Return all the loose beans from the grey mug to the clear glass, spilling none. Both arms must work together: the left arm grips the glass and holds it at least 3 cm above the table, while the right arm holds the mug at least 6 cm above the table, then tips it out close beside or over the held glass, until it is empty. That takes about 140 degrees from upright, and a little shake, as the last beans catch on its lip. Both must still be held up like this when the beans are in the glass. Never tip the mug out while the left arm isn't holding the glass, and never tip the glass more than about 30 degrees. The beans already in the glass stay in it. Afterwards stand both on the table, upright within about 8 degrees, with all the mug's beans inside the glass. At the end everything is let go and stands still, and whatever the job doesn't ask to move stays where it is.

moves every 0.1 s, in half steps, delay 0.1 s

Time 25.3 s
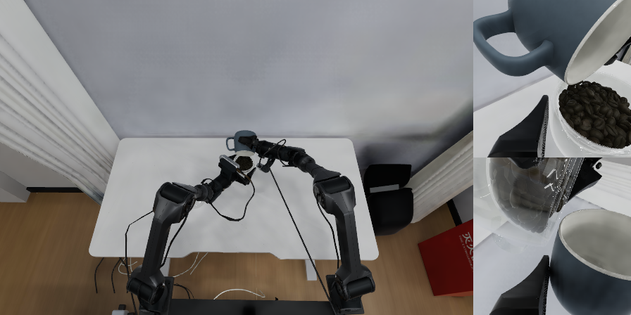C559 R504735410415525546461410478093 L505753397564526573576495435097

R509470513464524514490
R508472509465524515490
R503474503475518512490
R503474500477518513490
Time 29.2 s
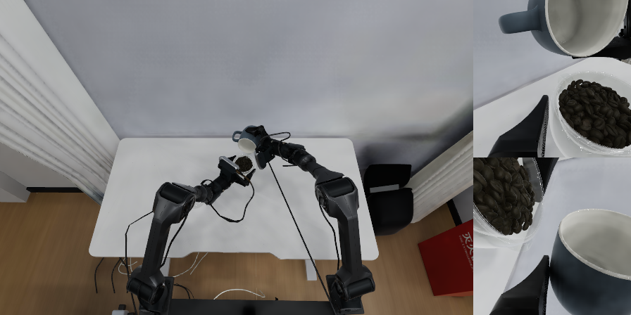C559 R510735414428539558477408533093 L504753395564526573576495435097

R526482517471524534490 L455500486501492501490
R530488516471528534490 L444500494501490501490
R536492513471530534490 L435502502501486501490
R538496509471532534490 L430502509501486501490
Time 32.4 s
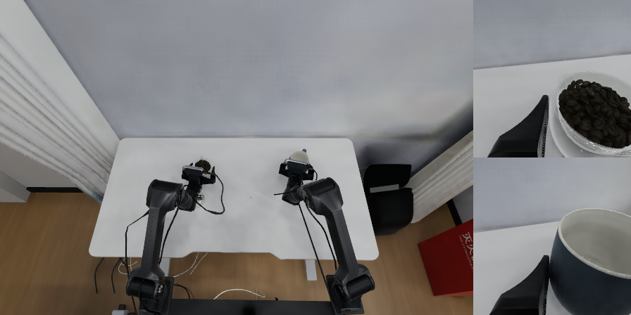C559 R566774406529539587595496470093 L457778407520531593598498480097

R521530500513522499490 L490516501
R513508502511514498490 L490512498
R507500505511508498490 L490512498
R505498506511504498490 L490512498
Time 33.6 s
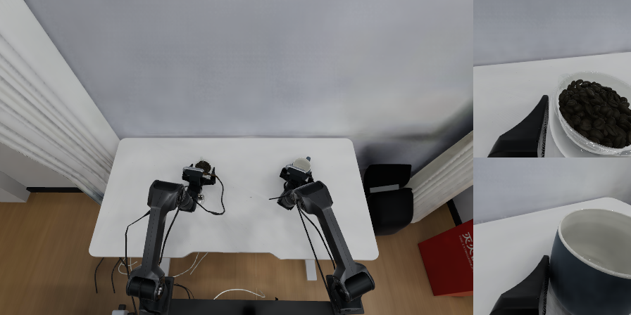C559 R570786405541536584590498457093 L457780407519531593598498480097

L490512498
L490510498
L492508500
L492508500
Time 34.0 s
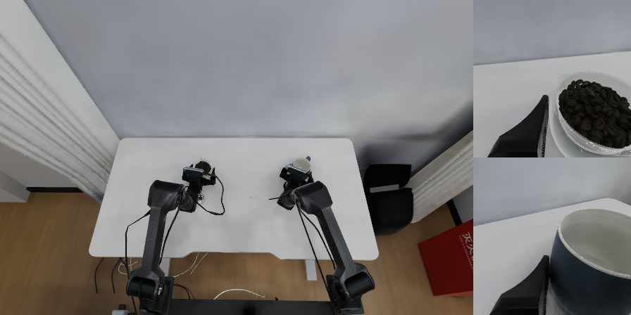C559 R570786406541535584590499457093 L457781407519531593598498480097

L492508500
L492508500
L490508498
L490508498
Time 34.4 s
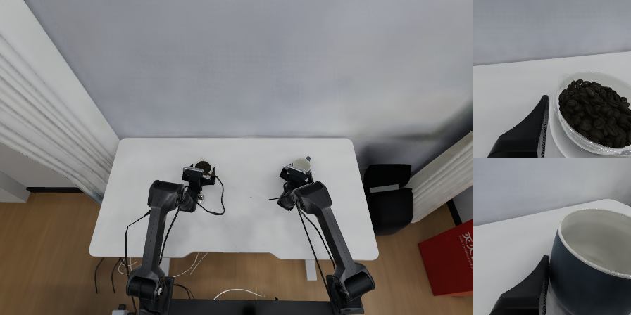C559 R570786406541534585590498457093 L457781407519531593598498480097

L493508498
L493506498
L494506500
L494506500
L494506500
L496506498
L494506497
L494506497
L496506498
L496506498
L496506498
L496506498
L496506498
L497506497
L497506497
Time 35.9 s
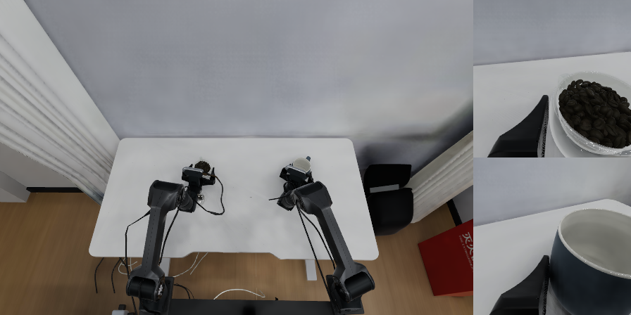C559 R570786406541534585590499457093 L456781407519531593598499481097

L500504497
L500504497
R500502500500500500514 L500506497499500501514
R500502500500500500507 L500506497
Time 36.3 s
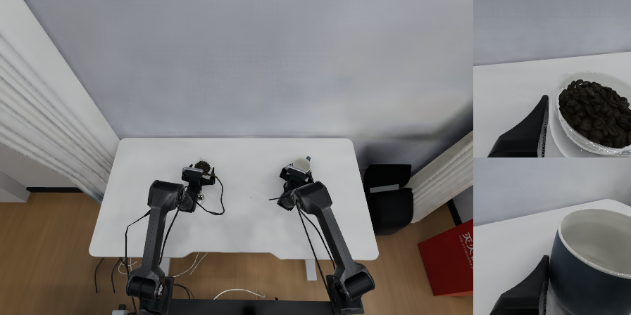C559 R570786406541534585590499457093 L456781407519530593598499481097

R500500500500500500506 L499506499
L497510494
L496514493493500501500
L498516491493500501500
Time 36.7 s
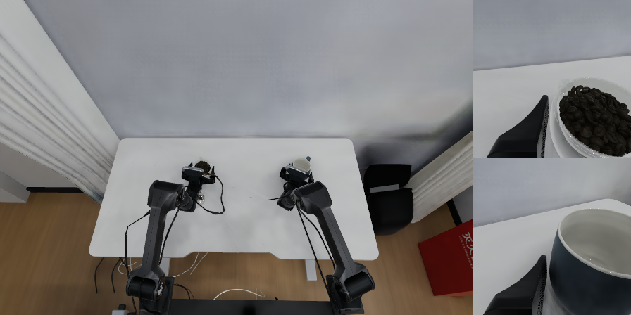C559 R570786406540534585590500457098 L456779408519528594598499481097

R499492493 L497510484493500501500
R494486487 L495502477491500502500
R488468478497500500500 L492488464490500501500
R486448475 L489478456489500502500
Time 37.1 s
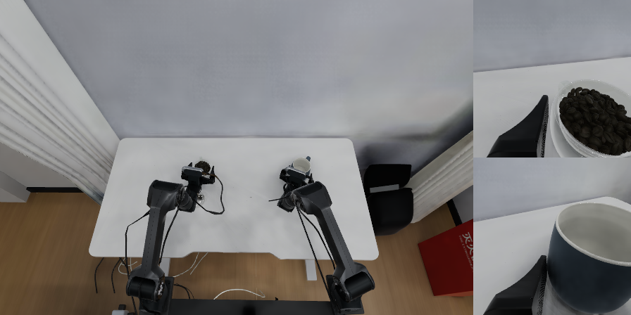C559 R569786403540535585591498458098 L456777407519528594598499481097

R483428467 L489462446489500502500
R482418457500504503500 L488450436489500502500
R482418457 L488448436489500502500
R484420458 L490452439489500502500
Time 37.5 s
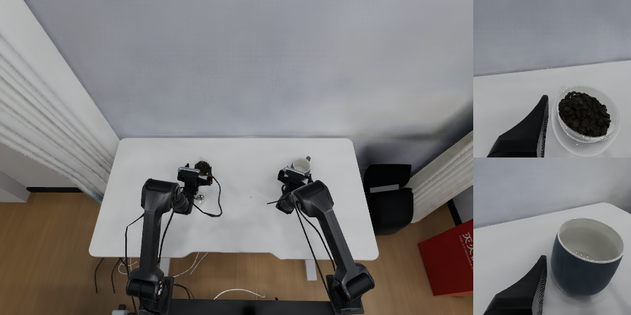C559 R565776398539536585591498459098 L454767400519529594598499481097

R489440470 L492470453490500501500
R497458479499504499500 L495488462489500502500
R502474490 L497508473489500502500
R504484496 L498518477489500502500
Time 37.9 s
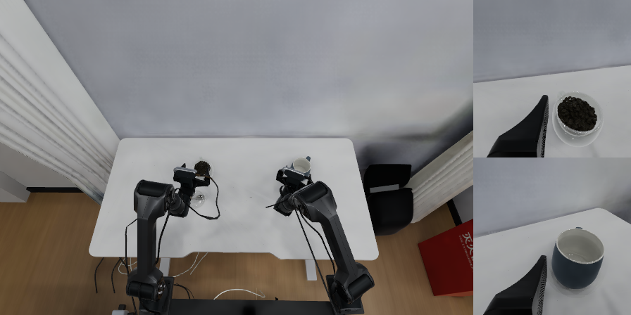C559 R563767393539536585591499458098 L453758395519529594598499481097

R504492499 L500524482487500501500
R503494497 L500524482487500501500
R501494499 L498524483489500502500
R503494500 L498526483489500502500
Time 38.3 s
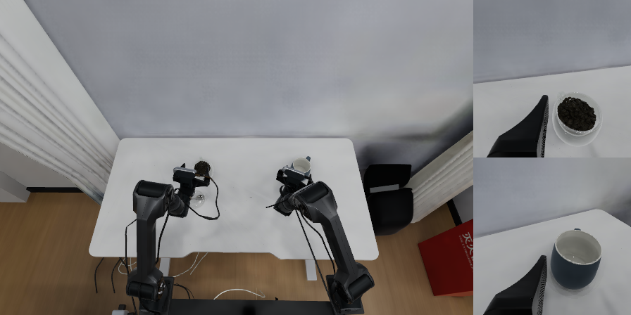C559 R563766393540536584591498458098 L453757395519529594598499481097

R503492500 L498526483487500501500
R503492500 L498526483487500501500
R503494500 L498526483487500501500
R503492500 L498526483489500502500
R503492500 L498526483489500502500
R503492500 L498526483489500502500
R503492500 L498526483487500501500
R503492500 L500526482487500501500
R503496500 L501524486489500502500
L501520489491500502500
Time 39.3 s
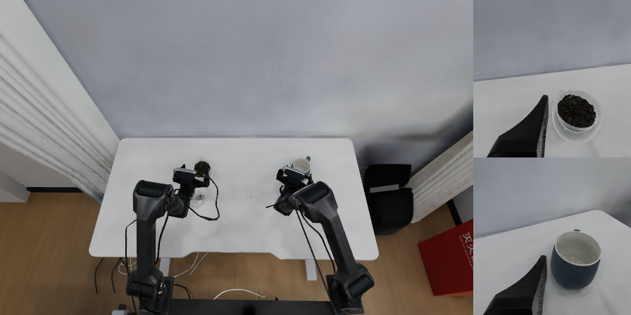C559 R563766393540536584591498458098 L453758394519530594598499481097

L501518489491500502500
L501518489492500500500
L501518489492500500500
L501518489490500501500
L501518489491500502500
L501518489491500502500
L501516489493500501500
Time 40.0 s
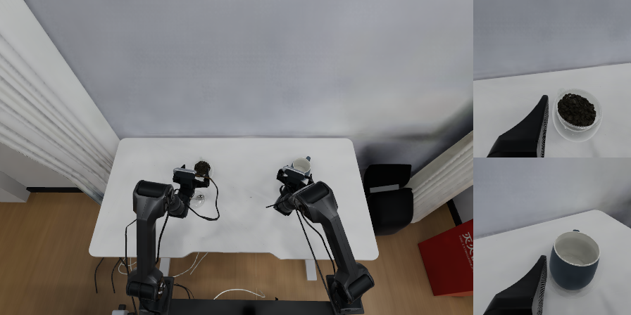C559 R563765393541536584590498457098 L452759394518531593598499481097

L501516489493500501500
L502516490493500501500
L501516489493500501500
L502516490493502501500
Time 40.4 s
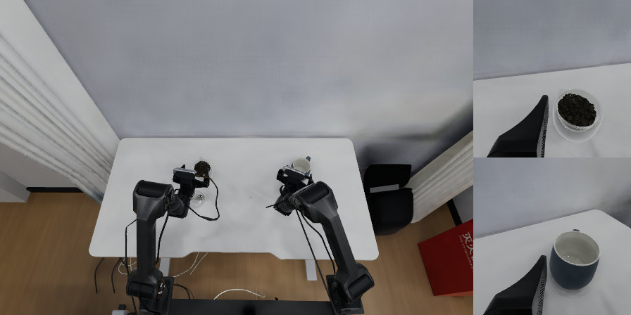C559 R563766393541536584590498457098 L452759394518531593598499481097

L502516490493502501500
L501516489493500501500
L501516489493500501500
L501516489493502501500
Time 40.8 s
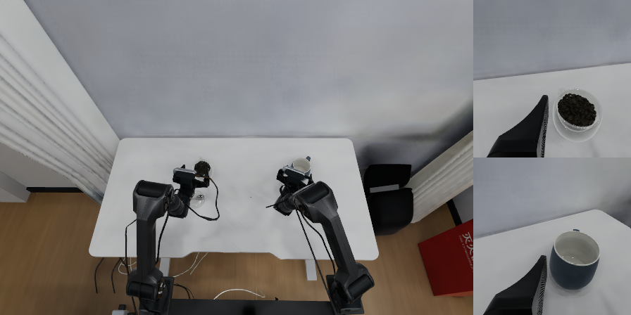C559 R563766393541536584590498457098 L452759394518531593598499481097

L501516489493500501500
L502516490493500501500
L502516490493502501500
L502516490493502501500
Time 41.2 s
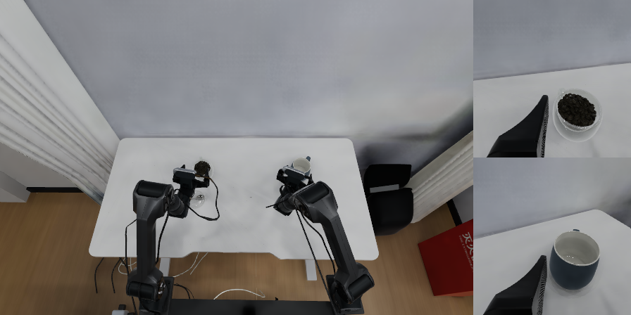C559 R563766393541536584590498457098 L452759394518531593598499481097

done
